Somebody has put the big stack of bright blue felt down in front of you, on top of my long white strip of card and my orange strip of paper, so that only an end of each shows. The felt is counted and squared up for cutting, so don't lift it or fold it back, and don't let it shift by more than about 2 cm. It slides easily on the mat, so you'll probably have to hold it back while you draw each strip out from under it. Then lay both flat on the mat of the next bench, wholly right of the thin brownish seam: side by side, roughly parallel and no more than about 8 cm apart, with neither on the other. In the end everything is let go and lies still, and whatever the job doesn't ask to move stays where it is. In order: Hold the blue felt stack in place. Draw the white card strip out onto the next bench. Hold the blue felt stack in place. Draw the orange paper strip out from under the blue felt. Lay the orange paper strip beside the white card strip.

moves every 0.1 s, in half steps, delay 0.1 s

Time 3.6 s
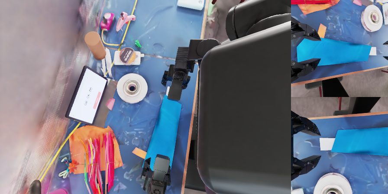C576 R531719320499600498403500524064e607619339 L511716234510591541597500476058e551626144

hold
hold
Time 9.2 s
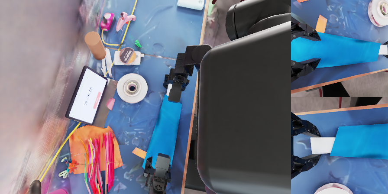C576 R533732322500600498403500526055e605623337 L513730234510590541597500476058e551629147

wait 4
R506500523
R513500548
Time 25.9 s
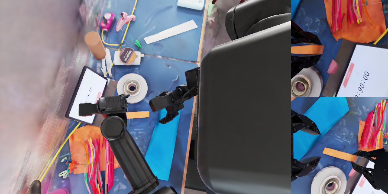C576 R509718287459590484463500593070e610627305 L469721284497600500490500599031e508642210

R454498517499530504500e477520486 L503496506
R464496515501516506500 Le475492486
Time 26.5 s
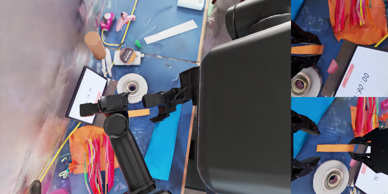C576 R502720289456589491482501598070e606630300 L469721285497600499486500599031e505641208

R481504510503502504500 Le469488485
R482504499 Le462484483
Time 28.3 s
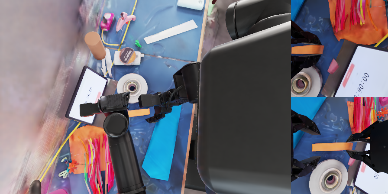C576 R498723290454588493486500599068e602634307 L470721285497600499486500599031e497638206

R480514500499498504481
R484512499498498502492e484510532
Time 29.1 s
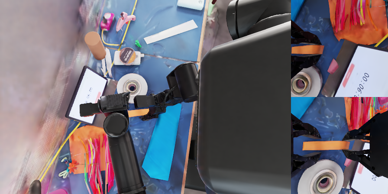C576 R491727290450586492484500599046e597637313 L470721285497600499486500599031e497638206

R494508503
R492508500
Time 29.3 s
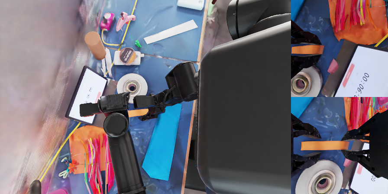C576 R491728290450586492484499599046e595637316 L470721285497600499486500599031e497638206

R493506497
R497502496e494500513
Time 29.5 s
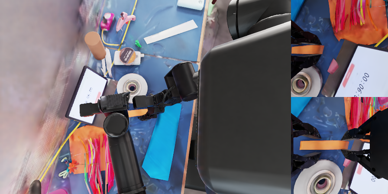C576 R490729290450586492483499599046e595637316 L470721285497600499486500599031e497638206

Re496500513
hold
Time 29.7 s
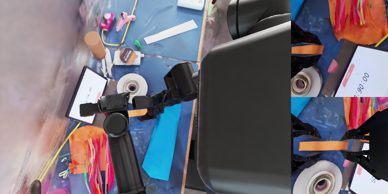C576 R490729289450586492484500599046e594638317 L470721285497600499486500599031e497638206

hold
hold
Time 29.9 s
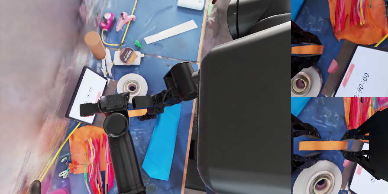C576 R490729290450586492484499599046e594638318 L470721285497600499486500599031e497638206

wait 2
R498502500498500500480
R498504500498500500480
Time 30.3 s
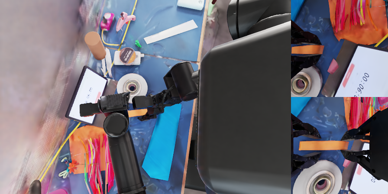C576 R490729289450586492483500599044e594638318 L470721285497600499486500599031e497638206

R498502502500500500484
R498500502500500500494
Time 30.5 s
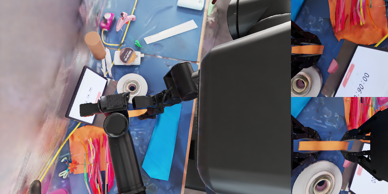C576 R490729289450586491483500599031e594638318 L470721285497600499486500599031e497638206

hold
R498500502500500500495
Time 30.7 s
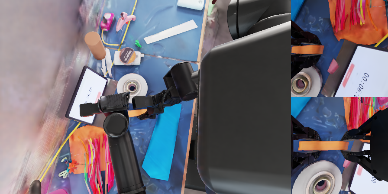C576 R489729289450586492483500599030e594638318 L470721285497600499486500599031e497638206

R500498502500500500495 L500500500500500500530
R502498502500500500506 L500500500500500500530
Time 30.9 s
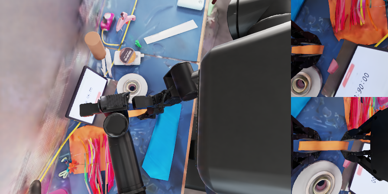C576 R489729289450586492483500599030e594638318 L470721285497600499486500599033e497638206

R525486505500498500500 L497478494500504502524
R549478511500496498500 L493456487499508506509e468484469
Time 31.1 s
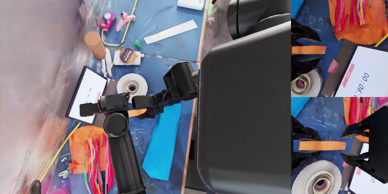C576 R490728290449586492483500599030e594637319 L470720285497600499487500599054e497637205

R564472515501494496500e546462538 L488452470500514510500e462480448
R568470514501494496500e546458540 L479458451499520516500
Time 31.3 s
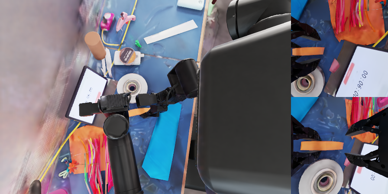C576 R494725291450586491481500598030e598634321 L470715284495600500490499599059e495636202

R567470520501492496500 L481470444499518514500
R568472524501492496500 L489478451498516513500
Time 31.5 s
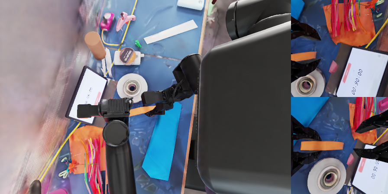C576 R500722292451587490479500598030e602630325 L468711279490599501497499600059e492635195

R563474535501494496500 L490482459498514511500e477478451
R562478539501494496500 L493484465500512508500e474476458
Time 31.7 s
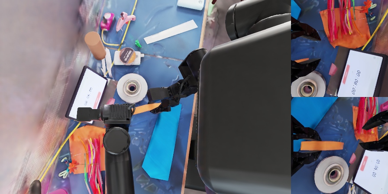C576 R506719295452587489477500597030e606625329 L467709275486599501502500600059e491634190

R554486551501494496500 L489484472500510508500
R551490556501494496500 L489488476500508508500
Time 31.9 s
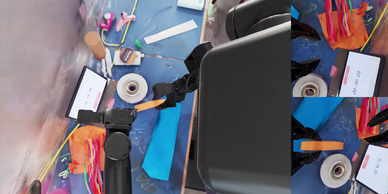C576 R511717299453588488474500597030e610620333 L467708271483599501506500600059e488632186

R546490563 L494492481501506506500
R546492561501496496500e527446523 L497492482501504504500e484482479
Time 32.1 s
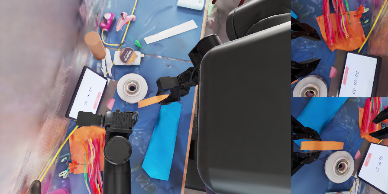C576 R515716305454588487473500596030e612614337 L466707269481598502509500600059e488630184

R545494565501496496500 L498496490e480480490
R541494568504496497500 L493496495
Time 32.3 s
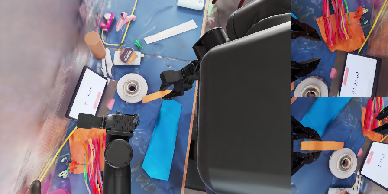C576 R519715311455588486471500596030e615609339 L466706268480598503510499600059e487629182

R540498570503496495500 L496498499
R539502568501496494500
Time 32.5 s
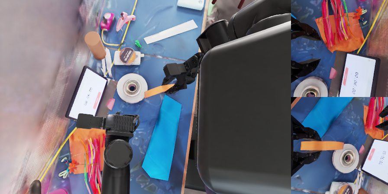C576 R523714317456589486470500595030e616604342 L466706268480598502510500599059e485628182

R532502573 Le484486503
R532504573503498495500 Le480482504
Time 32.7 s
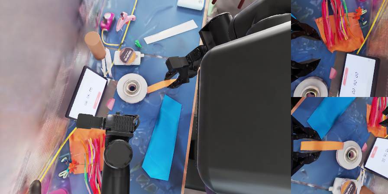C576 R525714324457589485468501595030e617600344 L466706268480598503510499599059e485628182

R530504574 L494498499
R526504573e507480503
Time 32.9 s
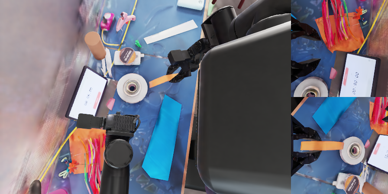C576 R528714331458590485468500595030e617597346 L466706268480598502510500599059e483626182

R526506573503500495500e504484501
R526506574 Le482482503
